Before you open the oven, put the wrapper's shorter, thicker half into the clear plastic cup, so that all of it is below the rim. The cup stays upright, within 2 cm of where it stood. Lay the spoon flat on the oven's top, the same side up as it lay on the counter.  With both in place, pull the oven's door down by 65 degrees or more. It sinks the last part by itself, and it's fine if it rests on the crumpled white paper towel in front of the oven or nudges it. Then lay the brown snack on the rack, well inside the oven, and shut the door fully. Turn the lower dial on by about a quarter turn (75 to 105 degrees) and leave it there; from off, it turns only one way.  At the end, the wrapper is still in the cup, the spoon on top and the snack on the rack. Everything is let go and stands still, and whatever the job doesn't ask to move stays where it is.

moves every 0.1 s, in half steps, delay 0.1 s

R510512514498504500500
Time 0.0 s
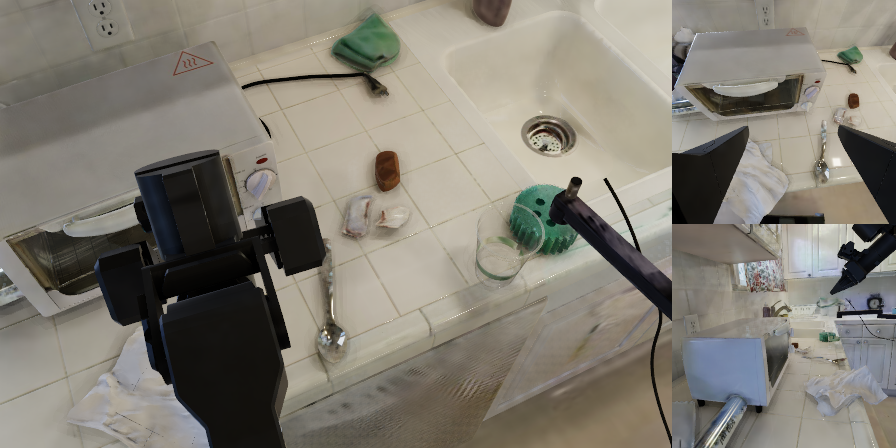C555 R469628338477566572595497532087

R521524525494508499500
R542548548488514500493
R556564563484520500493
R565576570482522499494
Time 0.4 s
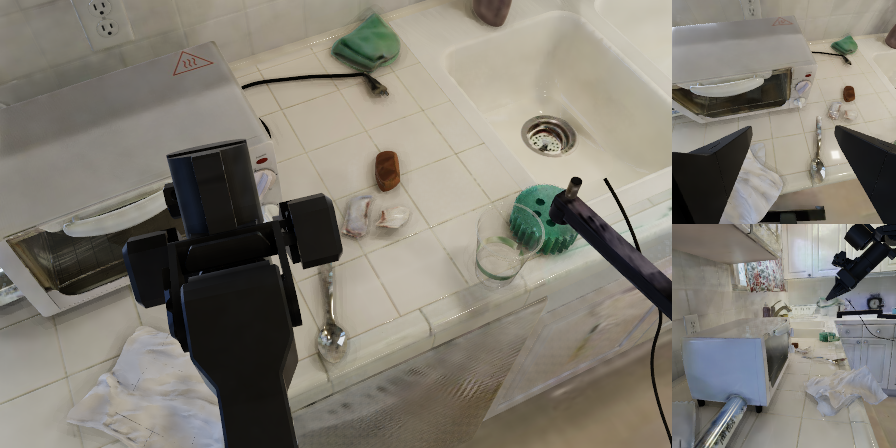C555 R475634345483570569597499525079

R567576570482522499500
R566574574484524502491
R564572576484522502500
R566572574484522500491
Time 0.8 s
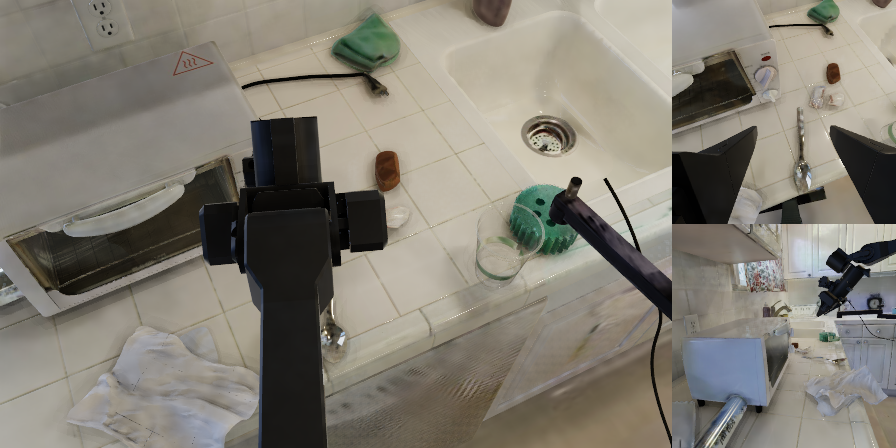C555 R488650359493579561600501509067

R568572572484524500500
R568574572482524499493
R566572574482524501500
R564570572484522502500
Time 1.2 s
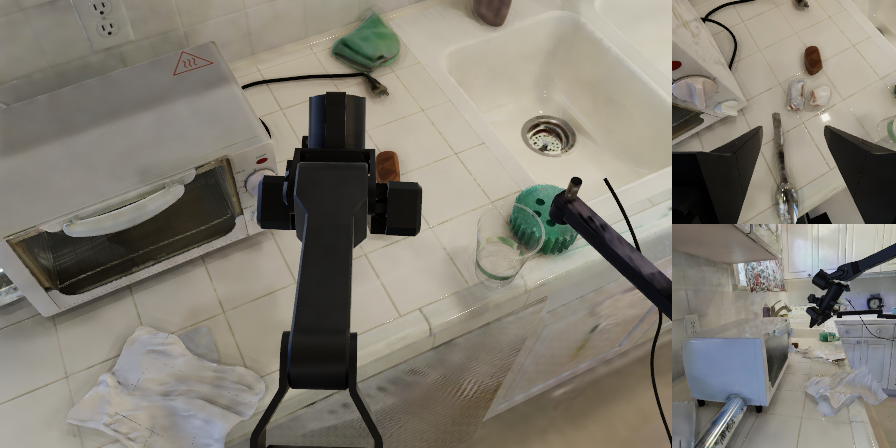C555 R502665374503586551600501493057

R566570574484522500500
R556562561486520500500
R548554547488516500500
R532536531494510501500
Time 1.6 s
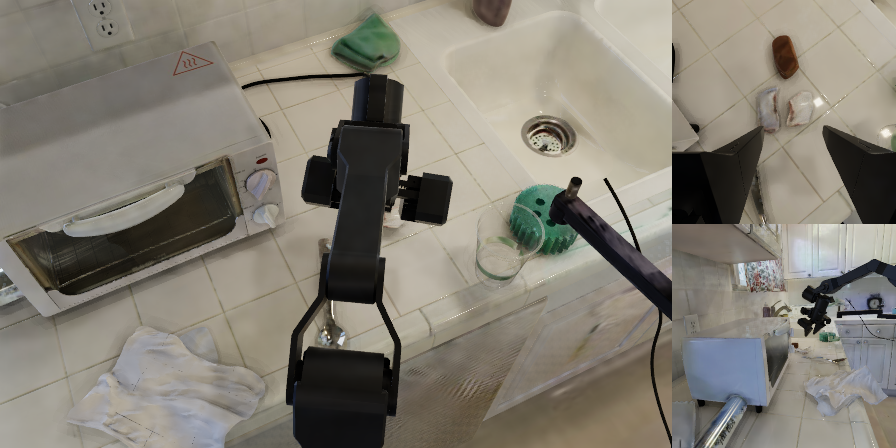C555 R514680387509591541598500478057

R519524521496508499500
R509510509
hold
hold
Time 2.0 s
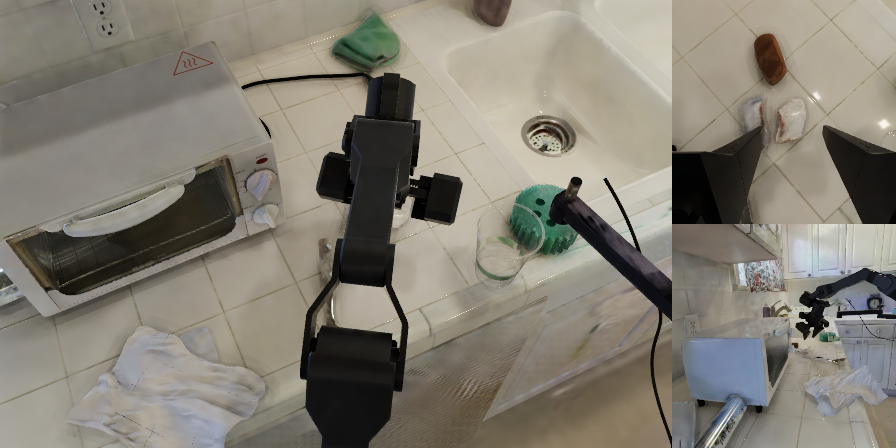C555 R518684390512592537596499473057

R496500499
hold
R498518498
R500536498500502502500
R499554496500504502492
R498558498500504502492
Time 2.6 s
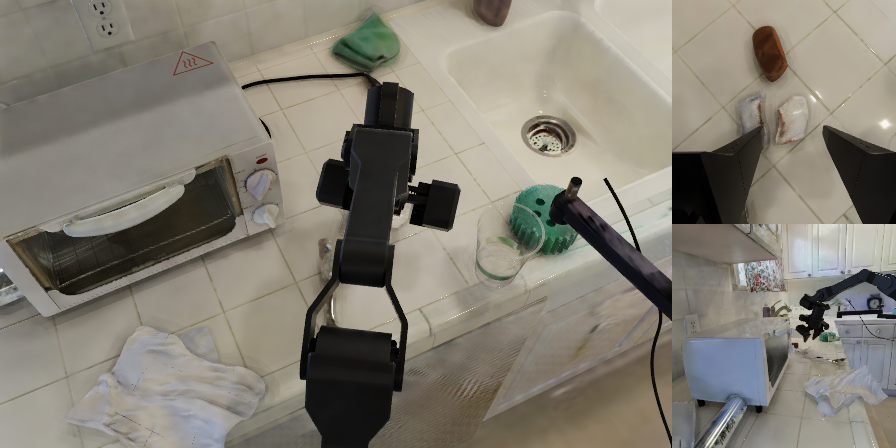C555 R518689390512592537596499473053

R500550498
R500534500
R500522498
R498520500
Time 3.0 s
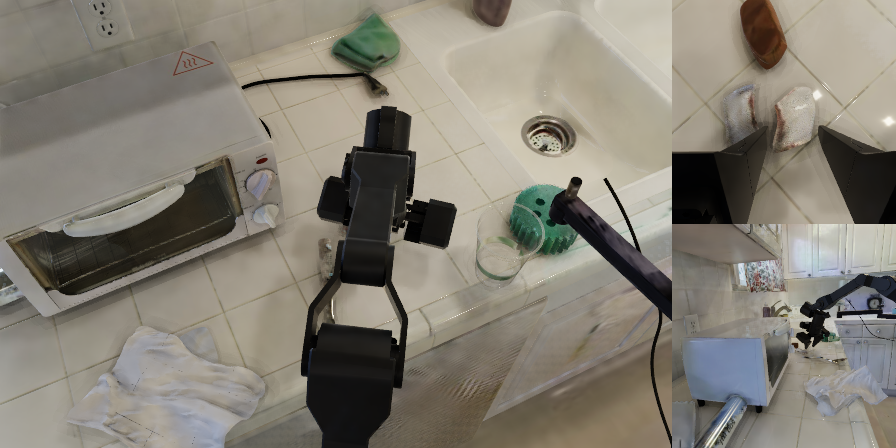C555 R518697389512592537596499471048

R498512500
R498504500
hold
hold
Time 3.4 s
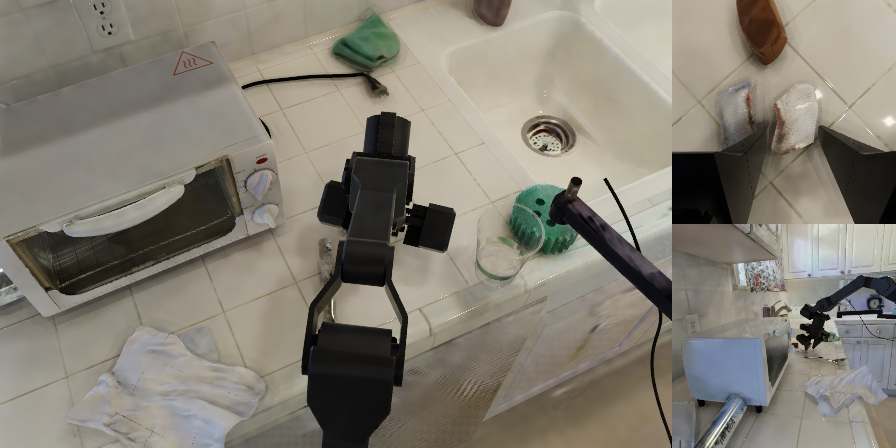C555 R518699389512592537596499471048

R498502500500500500495
R500500500500500500495
R500498500500500500492
R500498500500502500492
R500500500500500500495
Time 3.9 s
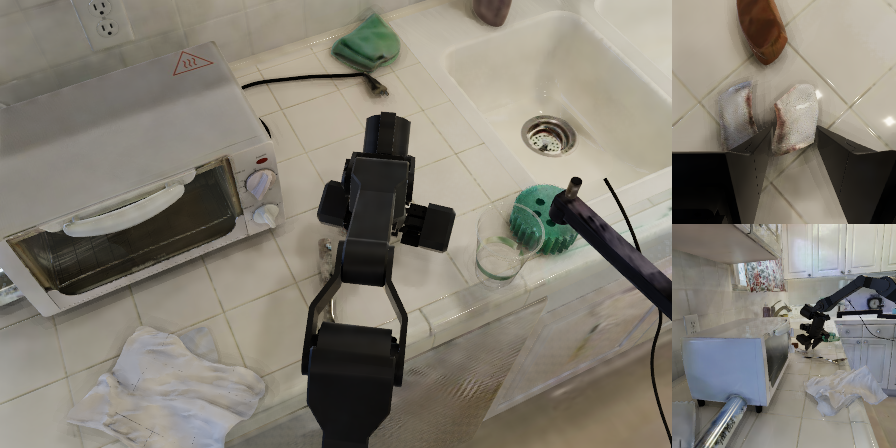C555 R518699389512592537596500471037

R500500500500500500492
R500502500500500500495
R500498500500500500492
R500500498500500500492
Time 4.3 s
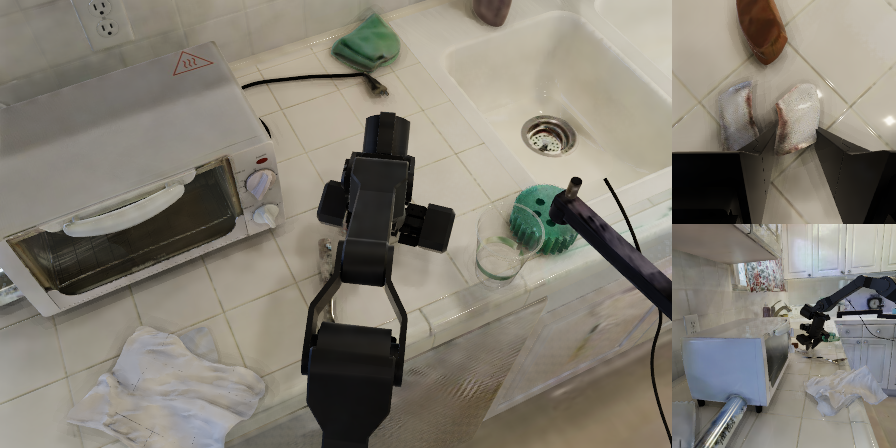C555 R518699389512592537596500471032

R500500502500500500495
R500500500500500500506
hold
hold
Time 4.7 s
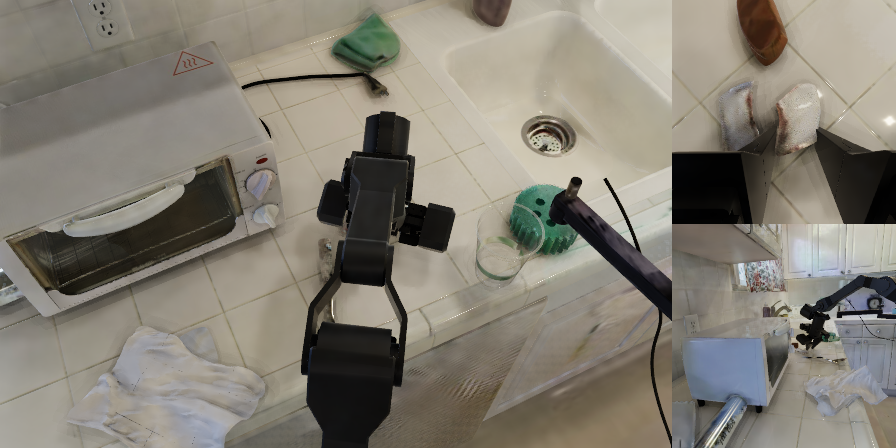C555 R518699389512592537596500471031

R500484500
R500470498
R505460493492478483500
R510460487484458469500
